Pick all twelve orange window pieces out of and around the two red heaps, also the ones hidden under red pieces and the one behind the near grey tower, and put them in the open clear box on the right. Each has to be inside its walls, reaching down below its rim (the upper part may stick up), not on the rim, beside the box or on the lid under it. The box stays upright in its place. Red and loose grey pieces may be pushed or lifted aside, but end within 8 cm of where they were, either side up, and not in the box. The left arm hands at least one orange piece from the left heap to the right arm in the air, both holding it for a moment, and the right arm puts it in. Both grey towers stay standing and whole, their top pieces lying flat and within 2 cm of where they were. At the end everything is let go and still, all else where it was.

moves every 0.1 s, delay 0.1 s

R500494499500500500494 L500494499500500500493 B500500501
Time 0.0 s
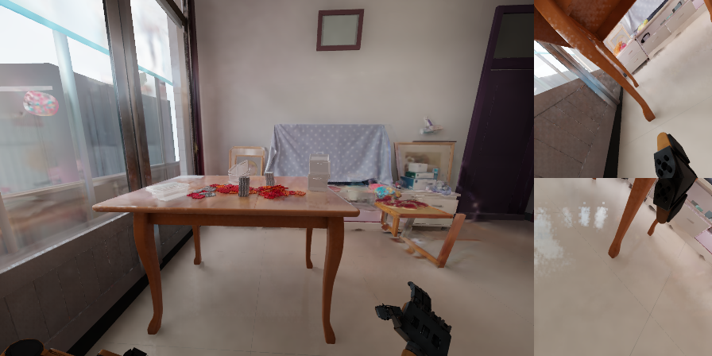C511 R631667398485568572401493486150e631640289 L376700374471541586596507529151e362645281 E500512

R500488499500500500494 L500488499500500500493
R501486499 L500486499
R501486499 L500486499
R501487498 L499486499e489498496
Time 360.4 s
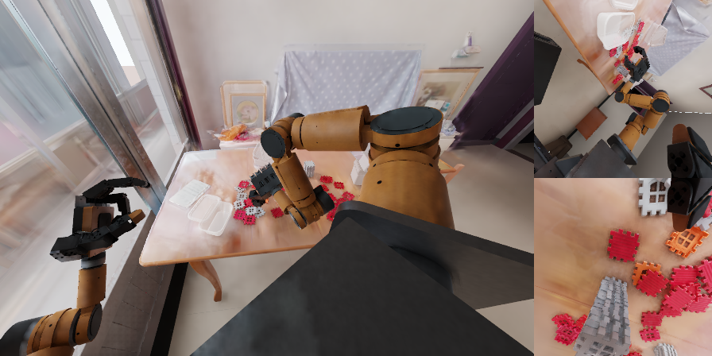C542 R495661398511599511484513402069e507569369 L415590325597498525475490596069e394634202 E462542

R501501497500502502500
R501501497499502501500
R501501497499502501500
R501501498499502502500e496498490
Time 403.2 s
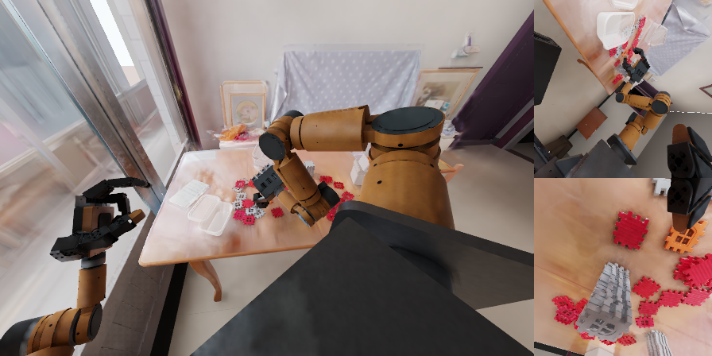C542 R499661397518597516496517402069e506569366 L415590325597498525475490596069e394634202 E462542

R501502497497498503500e498502493
R502502498498498503500e497502491
R500501497499498503500
R501502498498498503500
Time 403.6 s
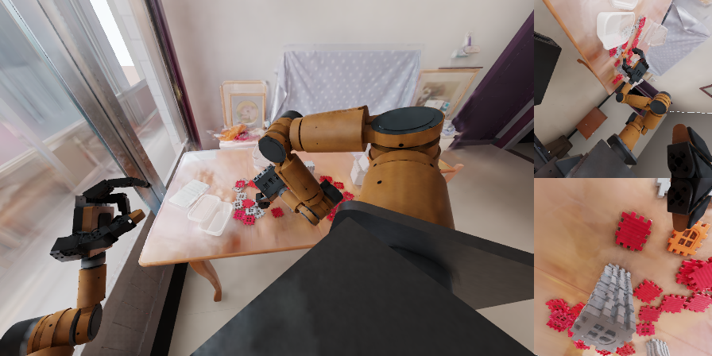C542 R499662396512598514499514401069e506570365 L415590325597498525475490596069e394634202 E462542

R501502498498498503500
R502502499e497502491
R501502499499499501500e496501488
R499501499
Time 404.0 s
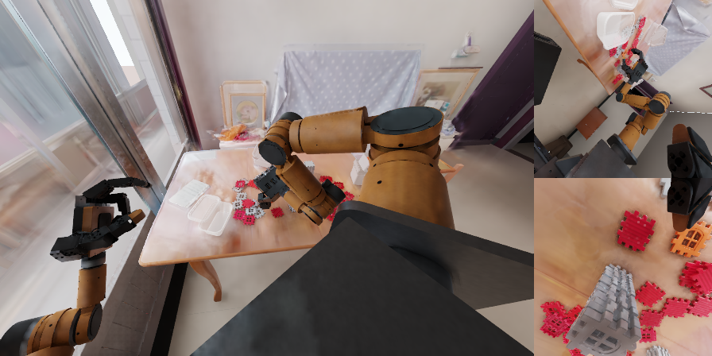C542 R499663395509599511500511401069e506572364 L415590325597498525475490596069e394634202 E462542

R501502499500500501500
R501503499499500501500
R500503499499499501500
R500502500e499503494
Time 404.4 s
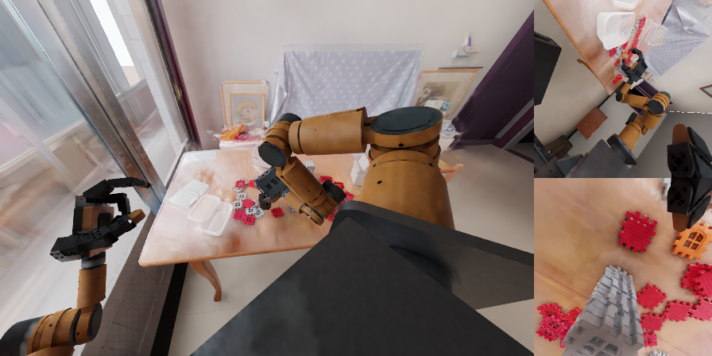C542 R499664395507599511501511401069e506573363 L415590325597498525475490596069e394634202 E462542

R501503499499499501500e498503493
R500502498
R501502500
R500501500
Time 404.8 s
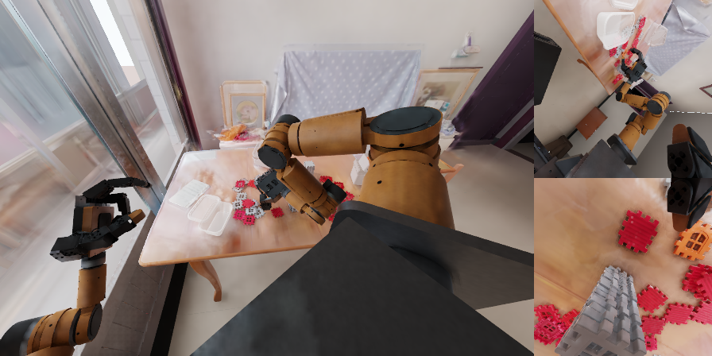C542 R500664395506599510502510400069e505573361 L415590325597498525475490596069e394634202 E462542

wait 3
R499495503
R498490505501500499500
R499492504
R498496507501500498500
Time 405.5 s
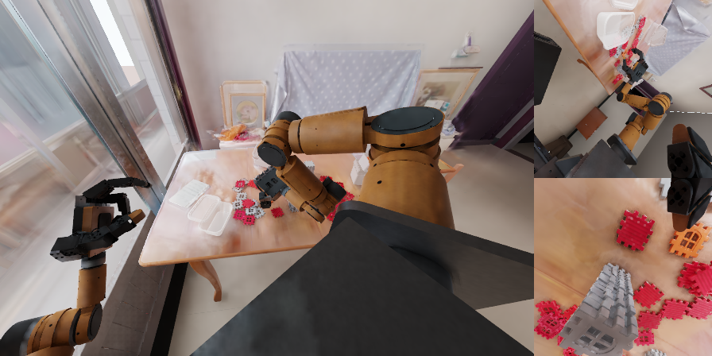C542 R499662396507599511502510401069e505570362 L415590325597498525475490596069e394634202 E462542

R497498512502500496500
R495497513503500496500
R495496513503500496500
R495497512502500497500
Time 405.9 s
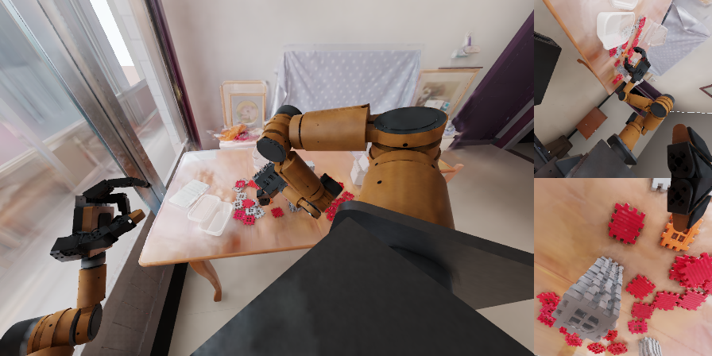C542 R498661401514598514502514401069e505566362 L415590325597498525475490596069e394634202 E462542

R495498512502500497500
R496498513502500496500
R496498513502500496500e502491507
R495498513503500497500e502493507
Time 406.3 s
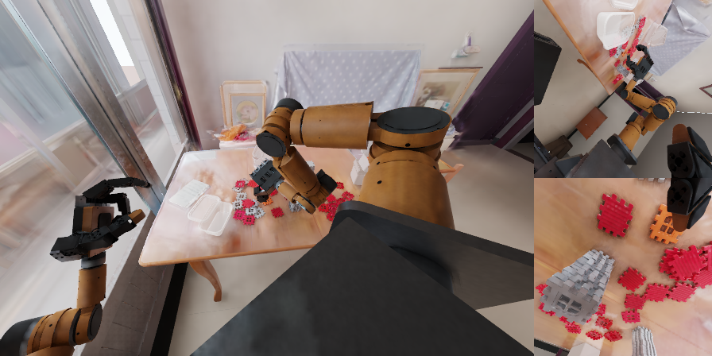C542 R496660407520596517504517401069e505562362 L415590325597498525475490596069e394634202 E462542

R495498514502500497500
R496499513502500496500
R496499513503500496500
R495500513502500496500
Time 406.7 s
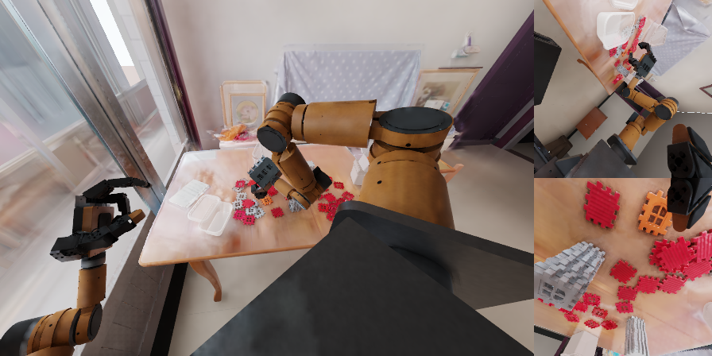C542 R495660413526594521505520402069e505559364 L415590325597498525475490596069e394634202 E462542

R495500513502500496500
R495499514503500496500
R496500512502500497500
R497506508501500498500
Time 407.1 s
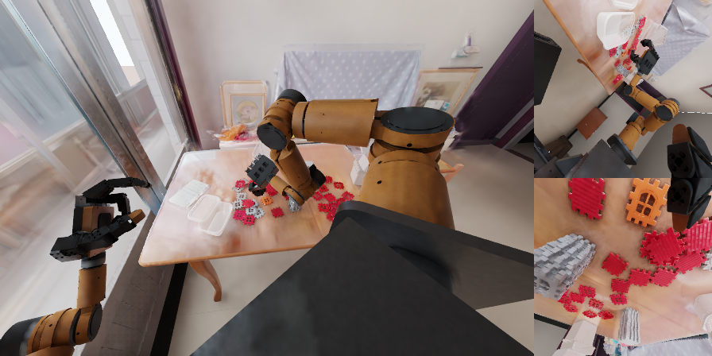C542 R493660418531592524506523403069e505558364 L415590325597498525475490596069e394634202 E462542

R498511506501500498500
R499508503
R500505501
R500504500
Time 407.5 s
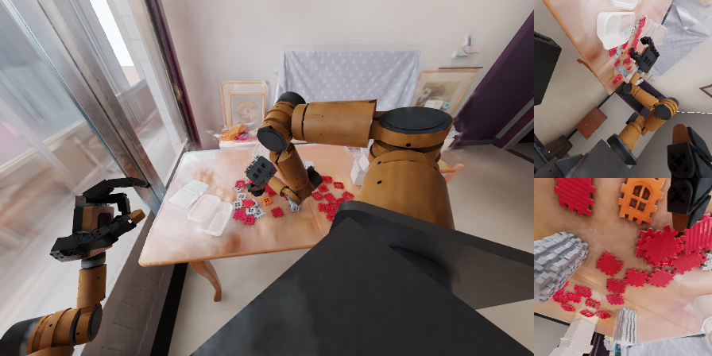C542 R492663420533591524506524403069e505560364 L415590325597498525475490596069e394634202 E462542

R506503501
R511501502e504505509
R513500503e504504510
R514500504
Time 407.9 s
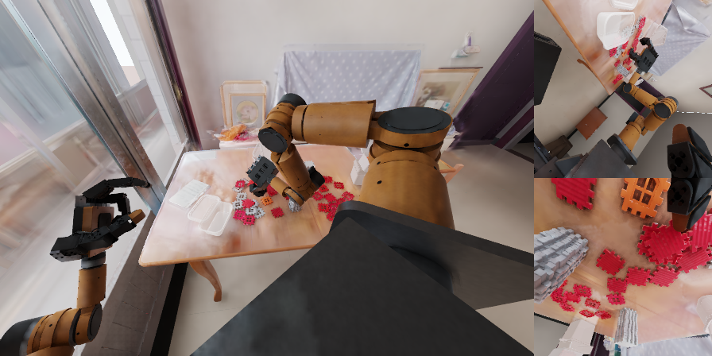C542 R496663420532591524506524403069e506561366 L415590325597498525475490596069e394634202 E462542

R508500502
R509500501
R512500502
R508501502
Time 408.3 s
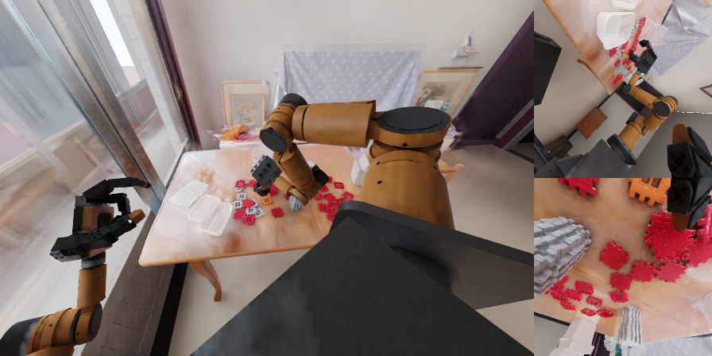C542 R500663421532591524506524403069e507563368 L415590325597498525475490596069e394634202 E462542

R508501502
R511500502
R508494500
R502488499
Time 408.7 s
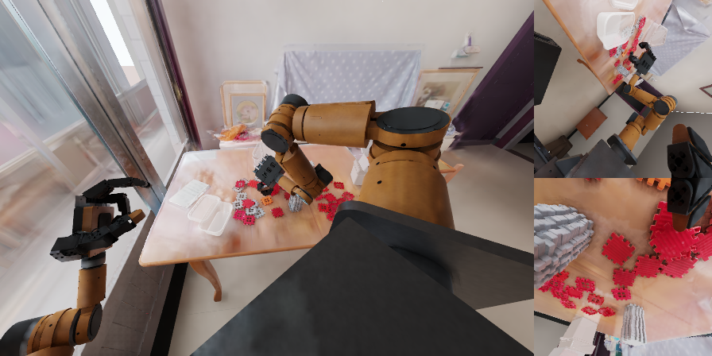C542 R504662421533591524506524403069e508563369 L415590325597498525475490596069e394634202 E462542

R499489499e503490506
R499494494499500502500e503497507
R499497489498500504500
R499498487498499504500
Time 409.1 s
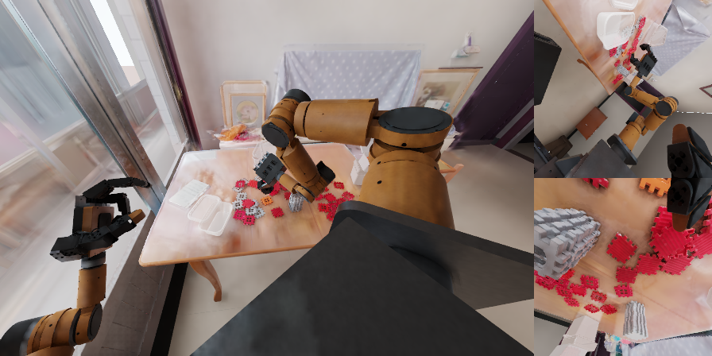C542 R503659419530593523506523403069e508560371 L415590325597498525475490596069e394634202 E462542

R499499486498499503500
R500499486498499503500
R500499492
R500501492498500502500
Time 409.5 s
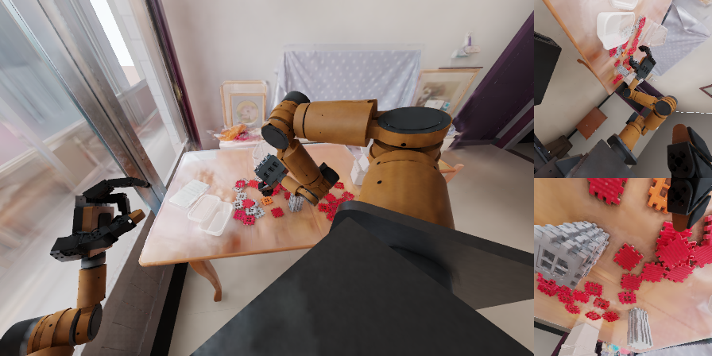C542 R503658414525594521506520402069e508562371 L415590325597498525475490596069e394634202 E462542

R498502488498500503500e503505505
R499502487498499503500e503507505
R500502487497499503500
R499502486497500503500
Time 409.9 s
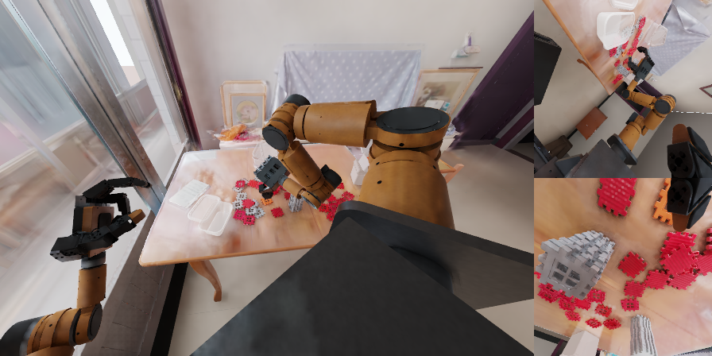C542 R502659409520596518506517402069e509564372 L415590325597498525475490596069e394634202 E462542

R499502486498500504500
R500502489499499503500
R500503491498499502500
R499503491
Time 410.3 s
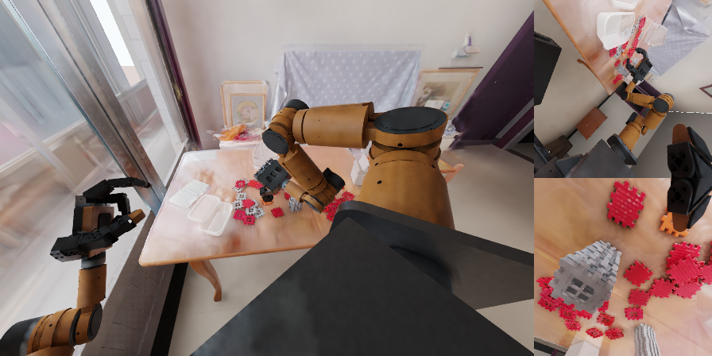C542 R502660404515598515506514401069e509567371 L415590325597498525475490596069e394634202 E462542

R499503491499500502500
R499503492498500502500
R500502493498500502500e496504491
R500501493e495504489
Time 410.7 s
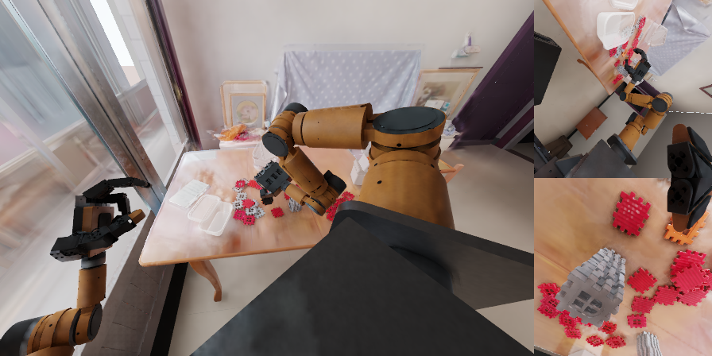C542 R501660400512598513505512401069e508569370 L415590325597498525475490596069e394634202 E462542

R499502494500499501500
R499502495
R500502495499499501500
R500501495
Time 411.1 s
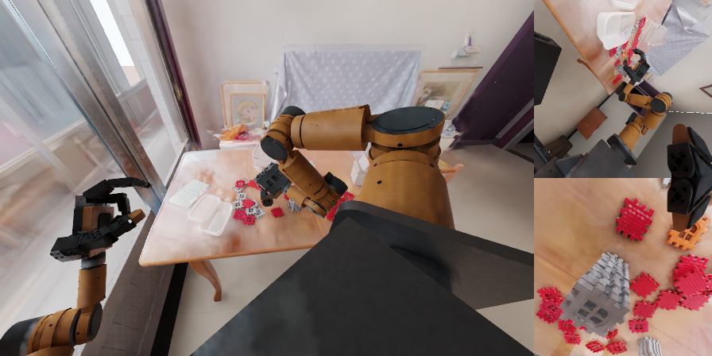C542 R501661398510599512507512401069e507570367 L415590325597498525475490596069e394634202 E462542

R500501496499500501500e496501489
R500501498e495500488
R499502499
R500503499
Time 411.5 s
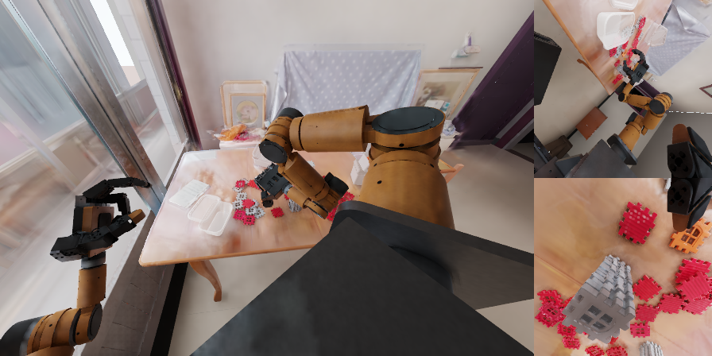C542 R501661397510599511507511401069e506571365 L415590325597498525475490596069e394634202 E462542

R500503498
R500502499
R500502499e497502492
R500503499e497502491
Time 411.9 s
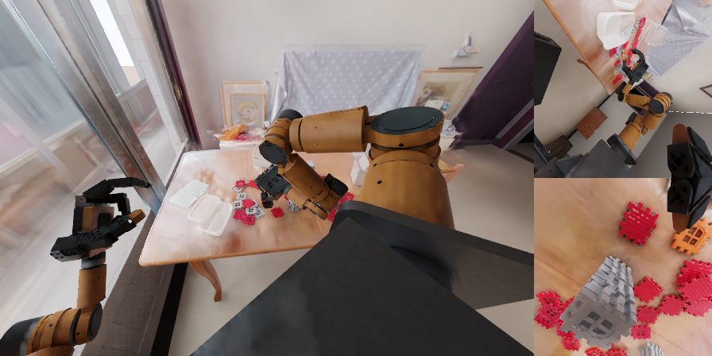C542 R501662396510599511506511401069e506572364 L415590325597498525475490596069e394634202 E462542

R499502498
R500502499
R500503499
R500503499499500501500
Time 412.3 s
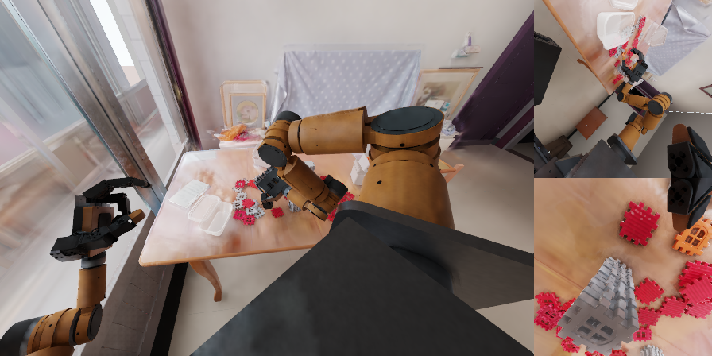C542 R501663396510599511507511401069e506573362 L415590325597498525475490596069e394634202 E462542

R500502499
R500502499
R500502499
R500502499
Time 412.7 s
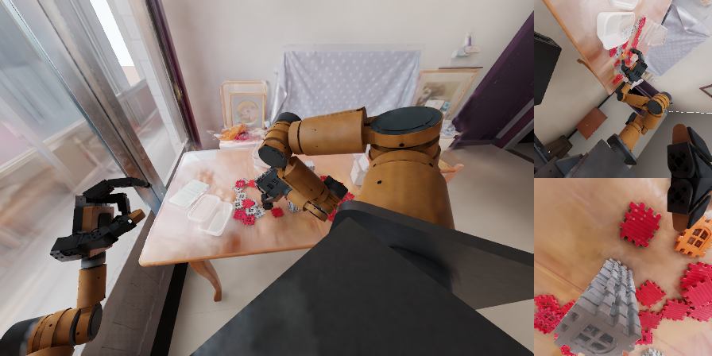C542 R501664395509599511506510401069e506573362 L415590325597498525475490596069e394634202 E462542

hold
hold
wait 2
R500505500
R499511499500501500500
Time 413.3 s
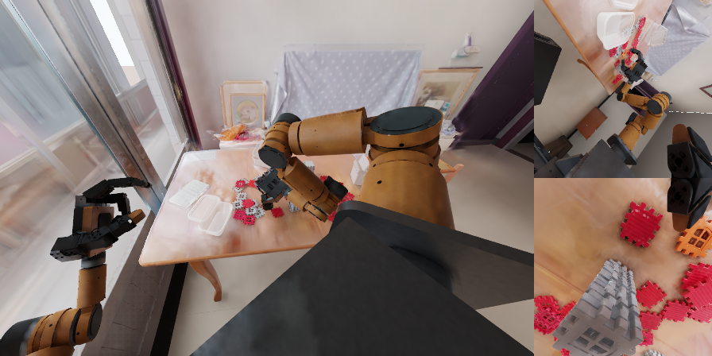C542 R501665395509599511506510401069e506574362 L415590325597498525475490596069e394634202 E462542

R500510499
R500506499
R500504500
R500503500
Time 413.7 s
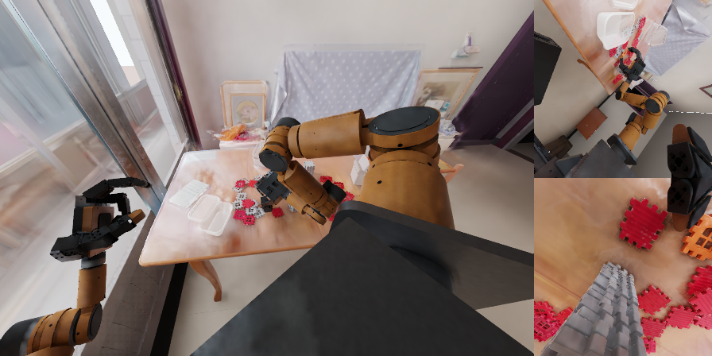C542 R501668395509599511506510401069e506577361 L415590325597498525475490596069e394634202 E462542

R500502500500501500494
R501502500500501500494
R501501500
R500501500
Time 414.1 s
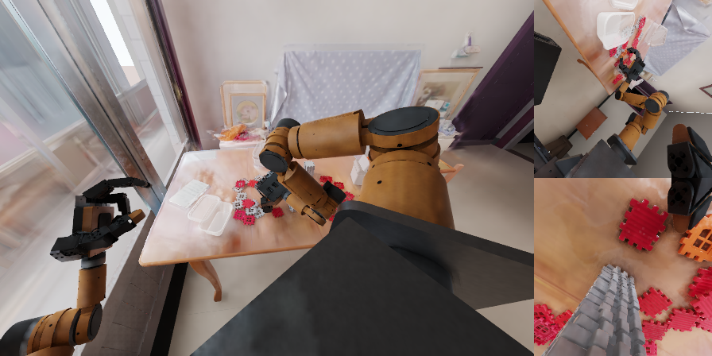C542 R500668395508599510505510401062e506577361 L415590325597498525475490596069e394634202 E462542

R500500500
R500500500
R500496501
R500496501
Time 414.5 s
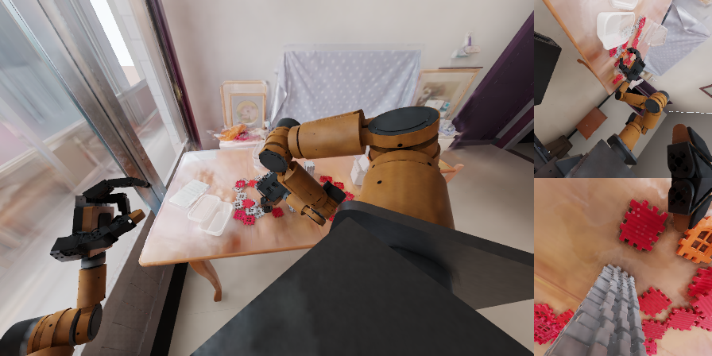C542 R501668395509599510505510401062e506577361 L415590325597498525475490596069e394634202 E462542

hold
hold
R500497500500500500507
R500493500500500500507
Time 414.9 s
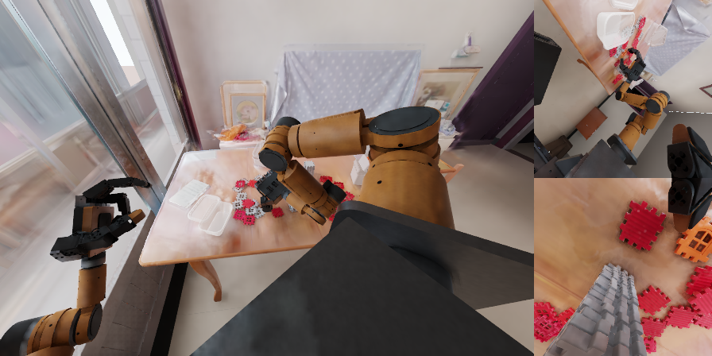C542 R500667395509599510505510401068e506575361 L415590325597498525475490596069e394634202 E462542

R496491501
R491491502
R489491502
R489491502
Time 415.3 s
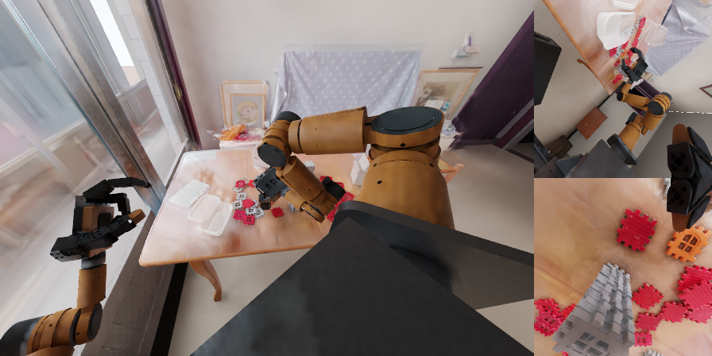C542 R498663396509599510505510401069e505570361 L415590325597498525475490596069e394634202 E462542

R489491503
R489491503
R489491502
R492494501
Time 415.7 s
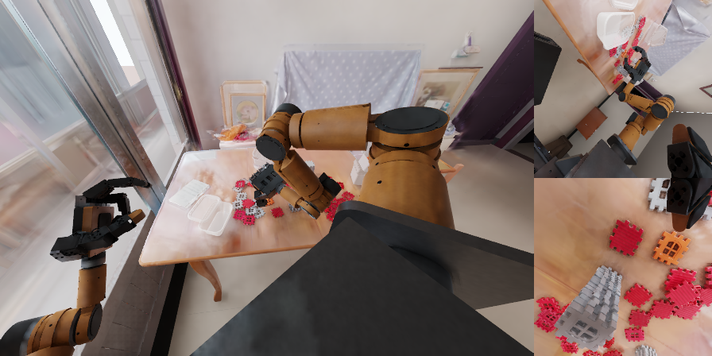C542 R493659397509599510505510401069e504564361 L415590325597498525475490596069e394634202 E462542

R497492500
R500488500e502490507
R500488501e505491514
R500495501
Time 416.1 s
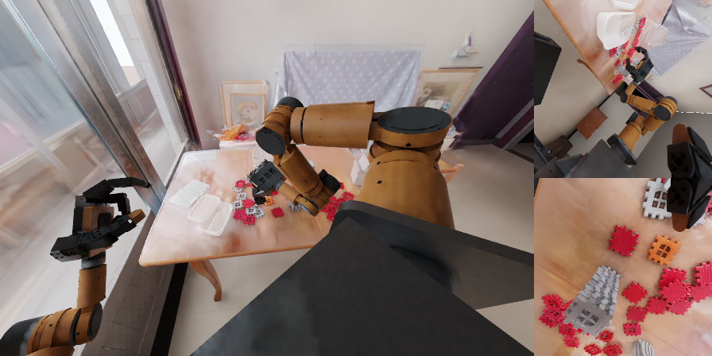C542 R492655397509599511505510401069e505560363 L415590325597498525475490596069e394634202 E462542

hold
hold
hold
R509511498500501499500e499514498
R528530493501504497500e500540492
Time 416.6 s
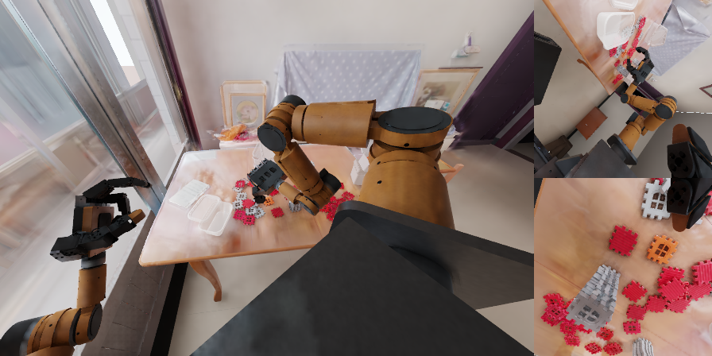C542 R494657397509599510504510401069e505563365 L415590325597498525475490596069e394634202 E462542

R532533490501504496500e501544490
R517518493e501523495
R504504498
hold
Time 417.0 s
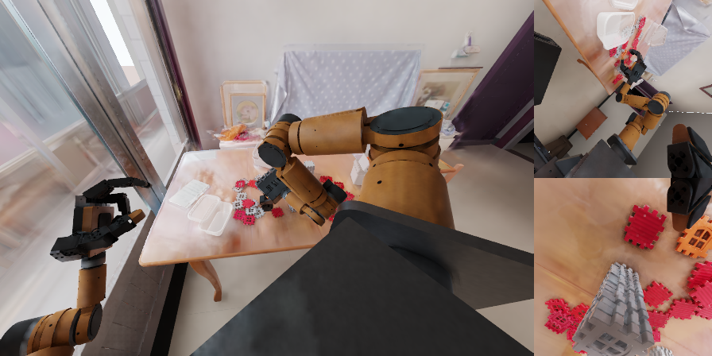C542 R502665394513599511501511401069e506573363 L415590325597498525475490596069e394634202 E462542

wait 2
R500505500
R500508500
R501507499
R501506499
